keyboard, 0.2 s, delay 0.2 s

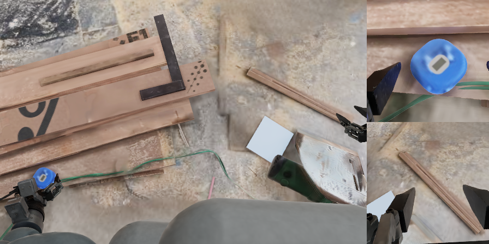R 474 960 283, -29 64 71, 92 0 38, 59. L -449 1115 106, -19 75 64, 96 -1 29, 95. Camera 1191, 0 97 25, 100 0 0

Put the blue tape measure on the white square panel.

L> a1 f5
